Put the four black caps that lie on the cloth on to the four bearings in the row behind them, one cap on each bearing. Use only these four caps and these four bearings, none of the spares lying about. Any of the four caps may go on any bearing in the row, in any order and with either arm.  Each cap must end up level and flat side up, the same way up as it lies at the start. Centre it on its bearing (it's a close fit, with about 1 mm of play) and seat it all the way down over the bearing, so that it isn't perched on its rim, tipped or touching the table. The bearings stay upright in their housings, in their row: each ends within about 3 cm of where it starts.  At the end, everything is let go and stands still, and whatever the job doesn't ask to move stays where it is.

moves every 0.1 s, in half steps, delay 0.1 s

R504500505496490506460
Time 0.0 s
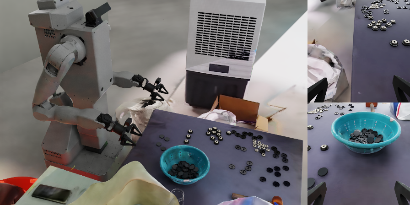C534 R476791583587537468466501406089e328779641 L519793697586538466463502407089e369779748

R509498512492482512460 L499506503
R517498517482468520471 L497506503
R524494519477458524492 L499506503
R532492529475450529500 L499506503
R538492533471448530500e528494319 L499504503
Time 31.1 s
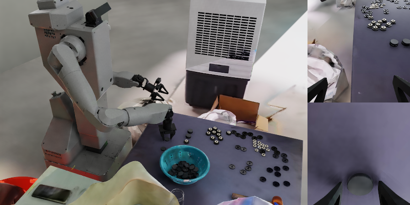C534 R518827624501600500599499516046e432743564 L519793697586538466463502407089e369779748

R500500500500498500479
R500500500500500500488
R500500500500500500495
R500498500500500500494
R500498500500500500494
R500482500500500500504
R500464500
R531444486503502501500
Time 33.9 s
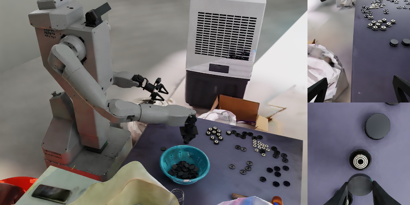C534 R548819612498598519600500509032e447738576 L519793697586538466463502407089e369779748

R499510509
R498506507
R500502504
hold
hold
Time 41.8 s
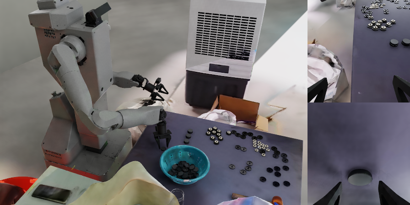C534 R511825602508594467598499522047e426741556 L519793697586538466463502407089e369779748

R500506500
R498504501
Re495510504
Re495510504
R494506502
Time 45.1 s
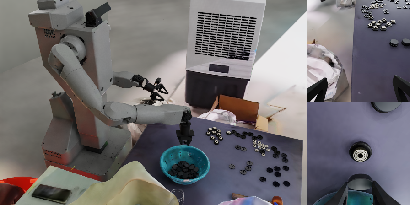C534 R542816594500599484600500503031e442737569 L519793697586538466463502407089e369779748

R500512504
R499514503
R500514504
R500512504
R500510504
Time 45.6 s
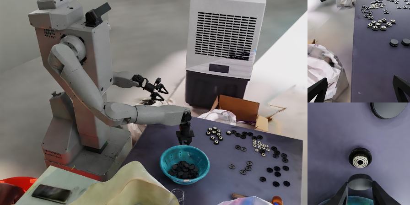C534 R542818595500599484600500503031e442738570 L519793697586538466463502407089e369779748

R500506504
hold
hold
hold
R501508502
R500514504
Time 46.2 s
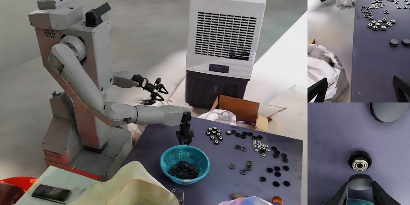C534 R542819596500599484600500503031e443739571 L519793697586538466463502407089e369779748

R498516507
R496516508
R496512508
R498508507
R500506506
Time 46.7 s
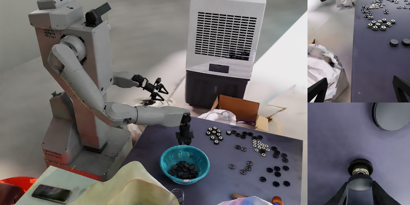C534 R542822597500599484600500503031e443740572 L519793697586538466463502407089e369779748

R500504506
R498504507
R498504507
R500504506
R500504506
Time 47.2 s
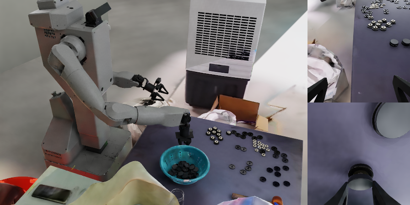C534 R542823599500599485600500503031e443741573 L519793697586538466463502407089e369779748

R500504504
R499506503496500500500
R500506500485500499500
R501504502476500498500
R500504504474500499500
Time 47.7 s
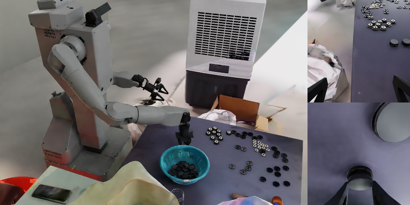C534 R542824599501598478600500503031e444741574 L519793697586538466463502407089e369779748

R499502503478500500500
R499502503487500500500
hold
hold
hold
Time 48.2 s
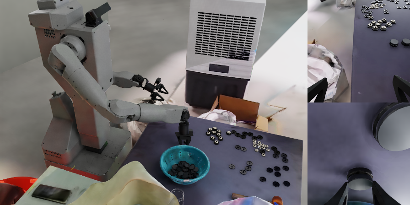C534 R542824599501594466600500503031e447740577 L519793697586538466463502407089e369779748

hold
hold
R498502501500500500517
R498502501500500500517
R500502500500500500512
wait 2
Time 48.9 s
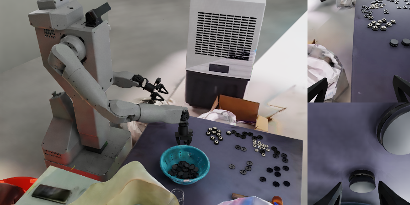C534 R542825599501594465600500503047e447740577 L519793697586538466463502407089e369779748

hold
hold
R500482500500500500514
R500468500500500500514
R504438509506500500509
R511412511513500500500
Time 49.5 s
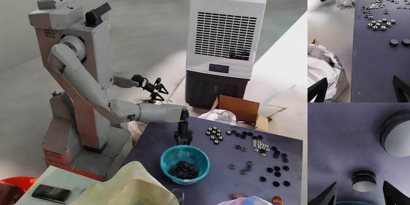C534 R541823601500594466600501504060e447739576 L519793697586538466463502407089e369779748

R522398530523502498500
R530400546529502498500
R526422563532500499500
R523440568532498501500e517478504
R518460559526498501500e518482508
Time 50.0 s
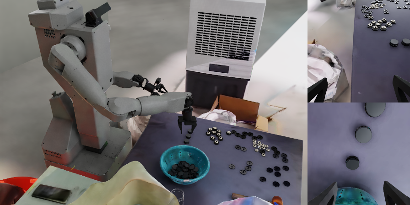C534 R546800612501599489600499502060e448733573 L519793697586538466463502407089e369779748

R516470548517498500500
R511484524508498499500
R505494507
hold
hold
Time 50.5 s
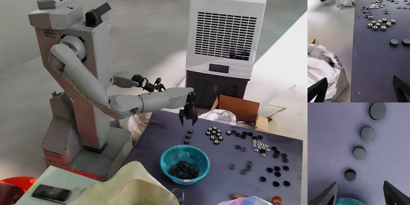C534 R548796620500600500600500503060e451731574 L519793697586538466463502407089e369779748

hold
hold
hold
hold
hold
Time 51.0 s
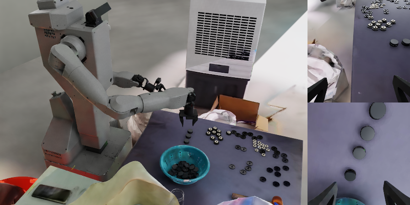C534 R548796620500600500600500504060e451731574 L519793697586538466463502407089e369779748

hold
hold
hold
hold
hold
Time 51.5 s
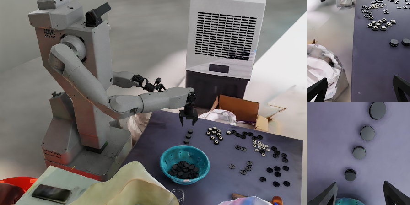C534 R548796620500600500600500504060e451731574 L519793697586538466463502407089e369779748

hold
hold
hold
hold
hold
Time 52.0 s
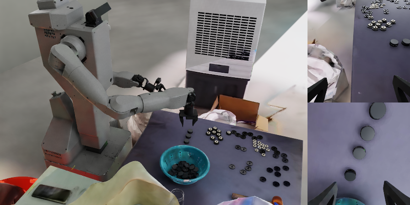C534 R548796620500600500600500504060e451731574 L519793697586538466463502407089e369779748

done
